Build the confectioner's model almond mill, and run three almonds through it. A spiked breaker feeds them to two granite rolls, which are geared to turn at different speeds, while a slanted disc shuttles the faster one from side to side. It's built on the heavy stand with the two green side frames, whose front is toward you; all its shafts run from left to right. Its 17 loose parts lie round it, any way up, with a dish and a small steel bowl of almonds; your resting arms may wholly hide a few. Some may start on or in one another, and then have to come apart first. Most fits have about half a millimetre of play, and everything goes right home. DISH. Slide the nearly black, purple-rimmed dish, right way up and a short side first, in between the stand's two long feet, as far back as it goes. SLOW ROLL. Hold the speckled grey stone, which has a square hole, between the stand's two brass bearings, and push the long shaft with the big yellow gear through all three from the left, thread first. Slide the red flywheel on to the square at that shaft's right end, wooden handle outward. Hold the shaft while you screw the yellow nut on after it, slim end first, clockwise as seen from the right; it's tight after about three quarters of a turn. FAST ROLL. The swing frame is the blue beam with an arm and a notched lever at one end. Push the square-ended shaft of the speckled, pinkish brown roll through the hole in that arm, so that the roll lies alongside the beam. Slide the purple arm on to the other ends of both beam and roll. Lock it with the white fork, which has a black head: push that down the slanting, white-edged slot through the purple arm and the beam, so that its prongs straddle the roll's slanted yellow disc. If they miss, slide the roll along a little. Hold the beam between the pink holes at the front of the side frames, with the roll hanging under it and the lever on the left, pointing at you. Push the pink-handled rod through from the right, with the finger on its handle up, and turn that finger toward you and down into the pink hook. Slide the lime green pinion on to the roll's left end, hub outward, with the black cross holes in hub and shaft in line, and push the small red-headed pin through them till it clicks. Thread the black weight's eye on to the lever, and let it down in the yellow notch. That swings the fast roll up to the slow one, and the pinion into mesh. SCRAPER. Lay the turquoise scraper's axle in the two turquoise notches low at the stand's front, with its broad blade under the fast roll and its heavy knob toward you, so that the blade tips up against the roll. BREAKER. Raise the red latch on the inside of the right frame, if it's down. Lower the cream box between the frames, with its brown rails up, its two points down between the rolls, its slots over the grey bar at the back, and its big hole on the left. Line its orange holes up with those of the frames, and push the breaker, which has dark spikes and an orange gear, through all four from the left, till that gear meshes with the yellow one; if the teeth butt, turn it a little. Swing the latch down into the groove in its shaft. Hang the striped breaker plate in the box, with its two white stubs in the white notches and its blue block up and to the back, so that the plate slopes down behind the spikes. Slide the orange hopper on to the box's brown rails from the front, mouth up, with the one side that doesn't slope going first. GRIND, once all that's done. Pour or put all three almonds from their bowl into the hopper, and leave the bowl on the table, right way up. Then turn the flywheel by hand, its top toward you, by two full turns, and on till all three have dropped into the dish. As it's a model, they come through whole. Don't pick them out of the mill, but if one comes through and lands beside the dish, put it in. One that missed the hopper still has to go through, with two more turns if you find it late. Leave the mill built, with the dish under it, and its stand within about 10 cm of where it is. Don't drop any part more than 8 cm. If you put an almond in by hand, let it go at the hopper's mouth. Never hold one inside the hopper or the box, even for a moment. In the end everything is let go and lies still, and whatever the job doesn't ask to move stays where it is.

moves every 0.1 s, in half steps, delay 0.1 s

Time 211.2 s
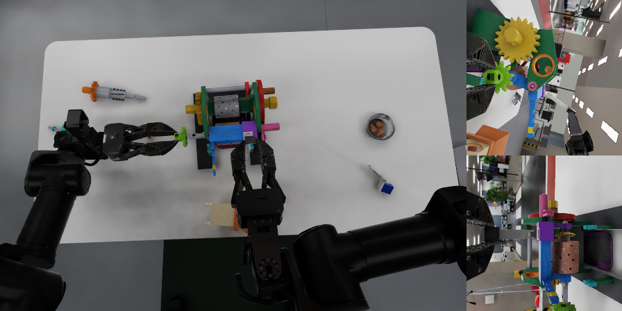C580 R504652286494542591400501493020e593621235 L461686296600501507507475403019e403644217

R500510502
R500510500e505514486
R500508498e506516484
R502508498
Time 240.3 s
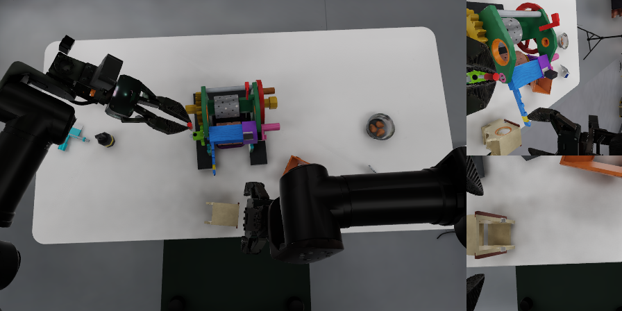C580 R499698248474597502492500400096e585607247 L470670298584549476477491403010e396622232

L506514499491492493491
Re495484506 L506514501495494493491
Re495484506 L506512499494496495491
L508504501
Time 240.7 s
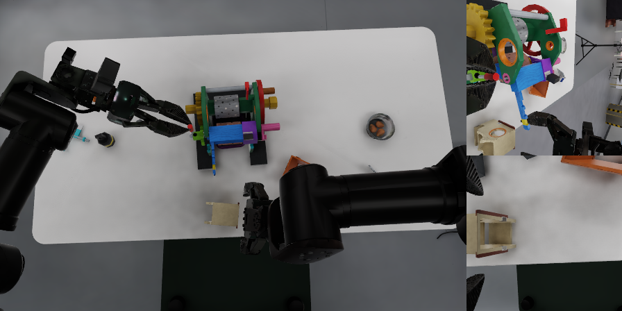C580 R499698248474597502492500400096e585606248 L470673298586546477481487403010e396624231

L508498503
L508496503
L506496503
L506496503
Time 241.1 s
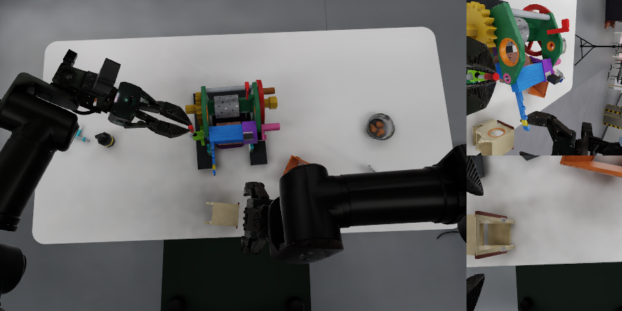C580 R499698248474597502492500400096e585605248 L471673298586545477481487403010e397625231

L504498502
hold
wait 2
R496516500 L500502500
R492528501 L500506500
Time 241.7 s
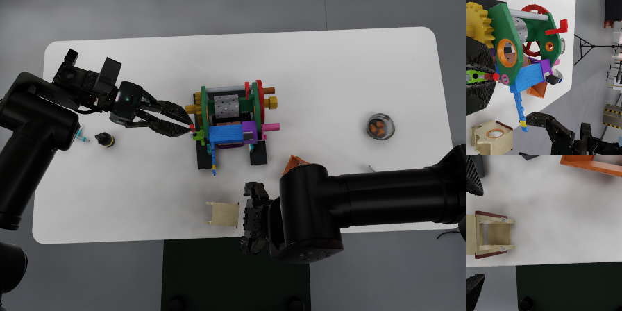C580 R498699248474597503492501400095e585606248 L471673298586545477481487403010e397625231

R494526497 L500506500502500498491
R496524496 L500506498
R496522498 L500508496
R496520496 L500508498
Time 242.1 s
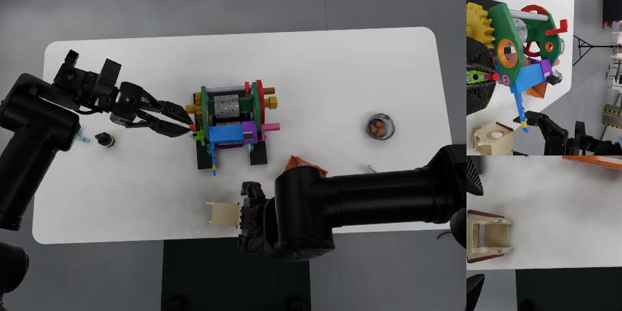C580 R497703248474597502492500400095e583608248 L471674298587544477481488403010e397625231

R496518498 L500508498
R498516498 L500506498
R498516498 L500504498
R496516498 L500504498
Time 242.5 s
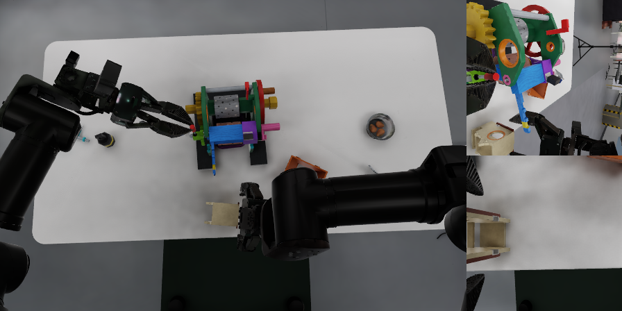C580 R497706248474597502492500400095e582609248 L471674298587544477481488403010e397625231

R498514498 L500504498
R500508498500502498460
R500504498500502498460
R500502498500500500461
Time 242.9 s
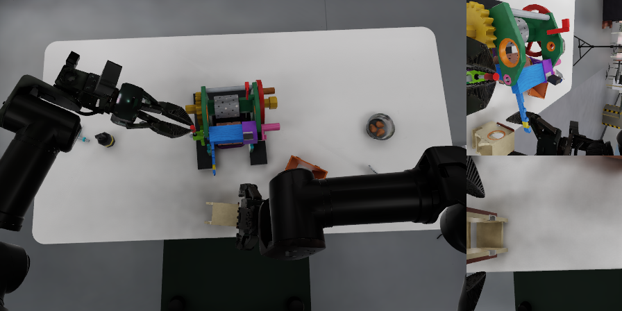C580 R496708248475597503492500400070e581610248 L471674298587544477481488403010e397626231

R500502500500500500476
R500502500500500500488
R500500500500500500488
R502500500500500500488
R502500500
R500500500
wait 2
L498504500498500502491
L498508500496500502491
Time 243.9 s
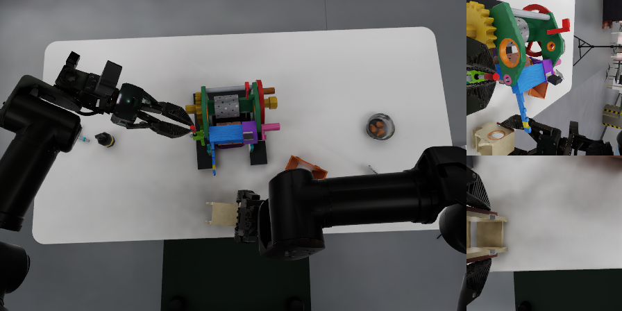C580 R496708248475597503492501400064e581610248 L471675298587545477481488403010e398626231

L500510500
L500512500
L500508500
L500504498
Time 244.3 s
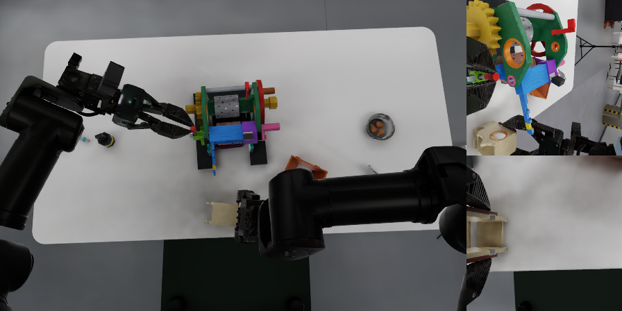C580 R496708248475597503492501400064e581610248 L471677298586545477481486403010e398626231

hold
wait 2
L500502498504500500491
L500506496508500501491
L498512496
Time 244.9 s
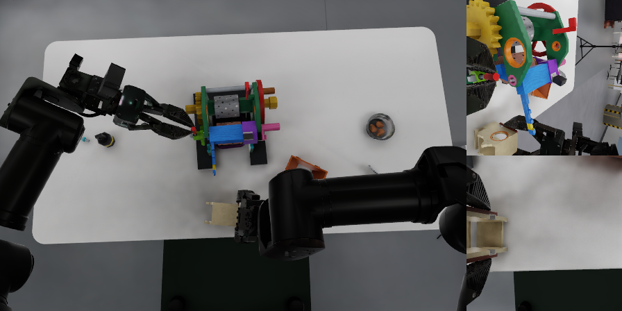C580 R496708248475597503492501400064e581610248 L472678298586545478481489402010e398627231

L498516498
L498514498
L498510500
L498506500
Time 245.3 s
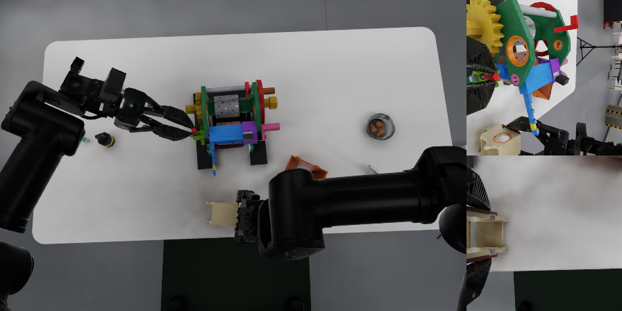C580 R496708248475597503492501400064e581610248 L471679298586545478481490402010e398627230

L498506498
L498504498
L498504500
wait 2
L498506500
L498508500
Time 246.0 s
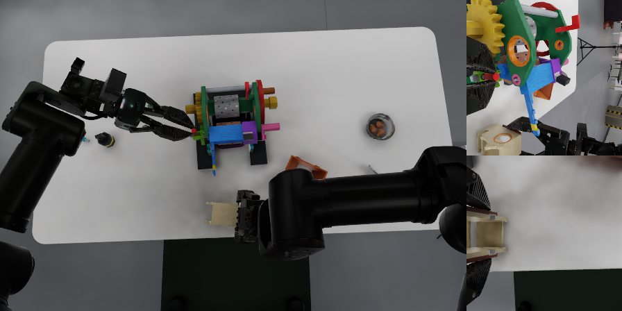C580 R496708248475597503492501400064e581610248 L471680298586545478481490402010e398627230

L500512498
L500514498
L500510498
L500510498
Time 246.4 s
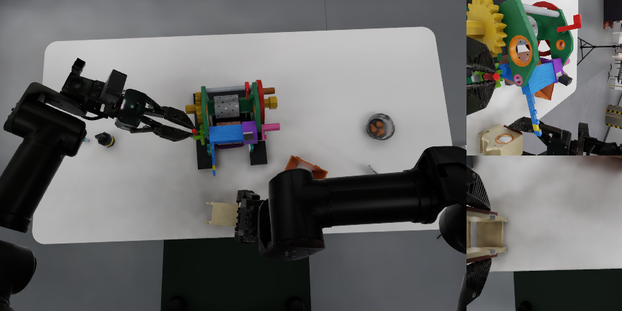C580 R496708248475597503492501400064e581610248 L471680297586545478481490402010e399628231

L500510498
L500508498
L500508498
L500510498
L500510498
L500508498
L500508498
L500510498
L500510498
L500508498
L500508498
L500504498
L500498500500500500491
L500500500500508498491
L500502500502516498491
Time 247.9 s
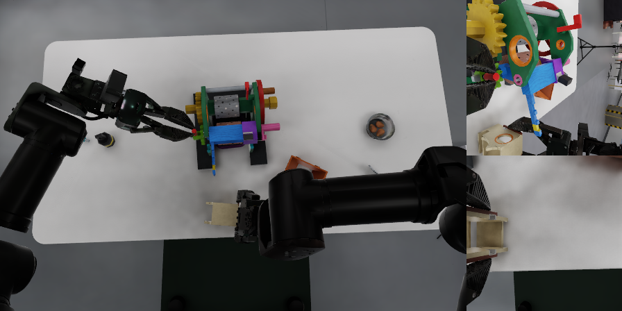C580 R496708248475597503492501400064e581610248 L471680297586545476478490403010e399628231

L501502506502502500491
L501502506500486502491
L500504500500480502491
L500504498500480502491
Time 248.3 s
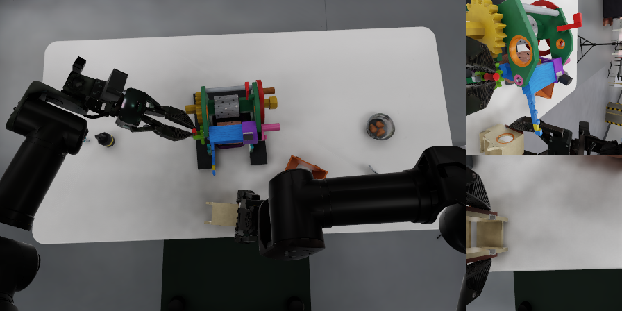C580 R496708248475597503492501400064e581610248 L472681298587546482484491402010e399628231

L500506496500496500491
L501506494500514500491
L500504502500514500491
L499504506500508500491
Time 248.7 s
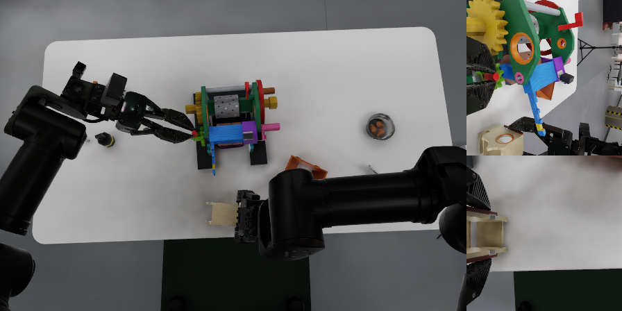C580 R496708248475597503492501400064e581610248 L472681297586545477479491403010e399628230

L500506504
L500504502
L500504500
L500504500
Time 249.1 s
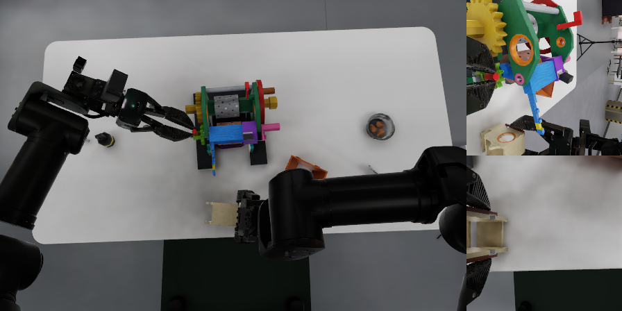C580 R496707248474597503492500400064e583610247 L471681297586545476478491403011e401628232

L500504500
L500504500
L500504500
L500504500
L500504500
L500504500
L500504500
L500504500
L500504500
R500486500502500504490 L500504500500500502520
R500470500503500506490 L500504500500500500520
R500466504512504517490 L500502500500500500516
R495470508519506528490 L502496502500500498507
R502476496519506530490 L502496502
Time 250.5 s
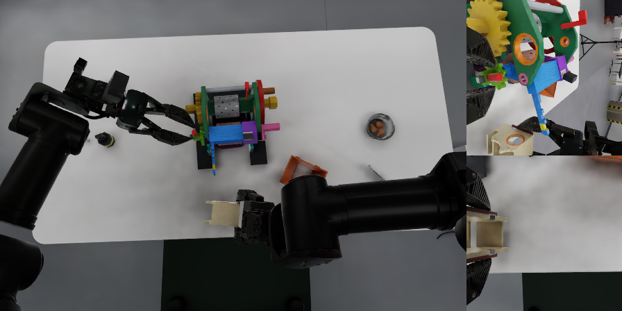C580 R496702250463592512489509401064e590609243 L471683297586546476478490403028e401628232

R501474490517506530490 L502496502
R501468490517510532490 L500496502
R503466492515514532490
R505468492509516531490 L492494503
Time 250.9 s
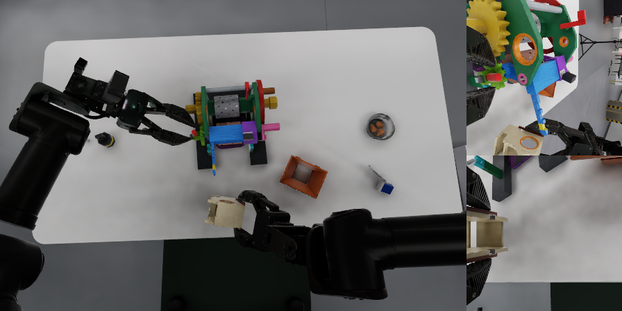C580 R495695250445578528479519404064e606610230 L471682297586545476478490403028e402628232

R502466496507518531490 L481490506
R502464498501522530490 L467482511500500502523
R502464498497524530490 L454478514502500502523
R504462504493526527490 L444478521509494513518
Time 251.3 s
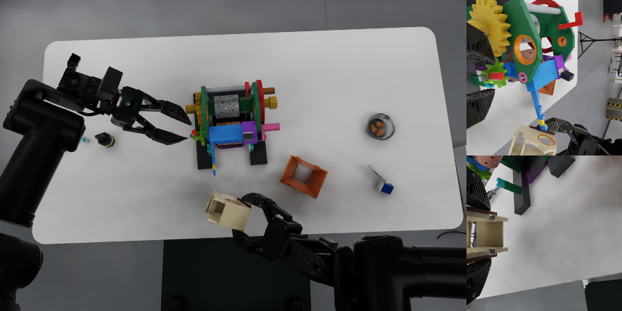C580 R495687251434563540460516410064e615610217 L467679298585545474476491403045e399626232

R502462504489526527490 L440482522516492526507
R499458510487524529490 L438486518519494530500
R501458510485524527490 L438494518519494530500
R503460514486522525490 L430504519517494530500
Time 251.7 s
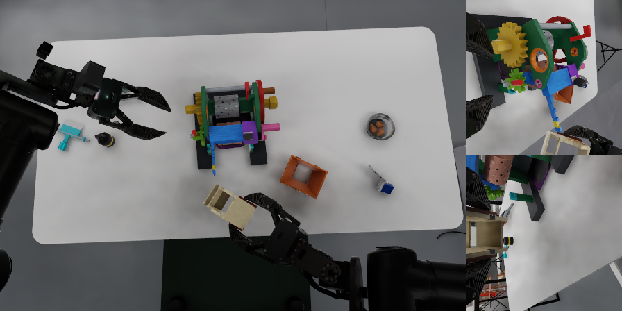C580 R495677253430553548441495419064e619609210 L453677304574566488484500401051e391619229

R499460512486520525490 L427508523517494528500
R499474510490514515490 L448508515512496519500
R499476508490512515490 L448508515510496517500
R499468512488514519490 L438514520512494521500
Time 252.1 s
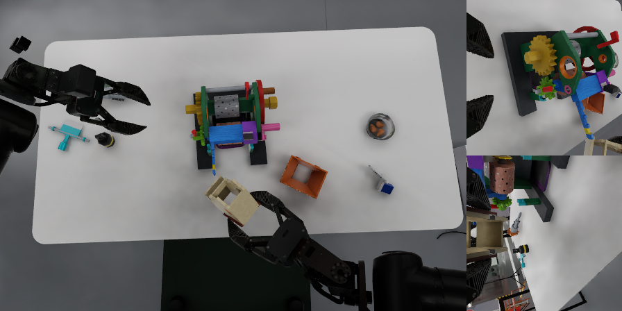C580 R495672255429548551435482426064e620609207 L443679307565576496486507401051e386616226

R501472512488514517490 L438512520512494519500
R499472512490514517490 L440512520512494519500
R499470512488514517490 L434516522512494521500
R499472512486512517490 L434514522512496519500
